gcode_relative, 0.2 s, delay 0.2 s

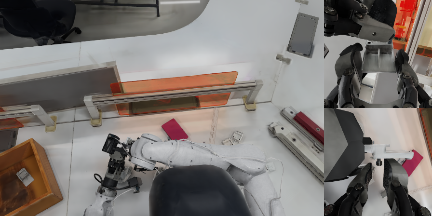R 440 138 278, 39 29 -87, 87 -43 25, 18. L 436 181 280, 86 -43 26, 20 -20 -96, 48. Camera 59 38 1257, 50 -3 -87, -10 -99 -2

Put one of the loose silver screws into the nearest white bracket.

T1 G91 G1 X-0.9 Y-0.1 Z-0.7 A0.2 B-0.2 C0.1 S19.2
T2 G91 G1 X0.0 Y0.0 Z0.0 A0.0 B0.0 C0.0 S4.3
